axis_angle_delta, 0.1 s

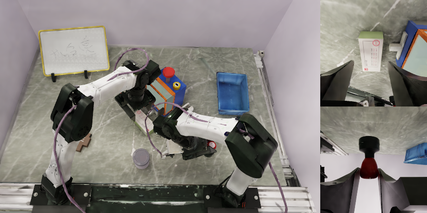R 166 -227 97, 7 -54 -84, 99 14 -1, 35. L 316 41 77, 12 11 -99, 67 -74 0, 71. Camera -175 -14 938, 52 -3 -86, 1 -100 4

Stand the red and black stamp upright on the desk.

right position: 0.2 0.1 -0.6; rotation: -0.38 -0.93 0.01 0.5; gripper: 2.1
left position: -0.2 -0.2 -0.1; rotation: -0.96 -0.29 0.01 1.9; gripper: 7.1
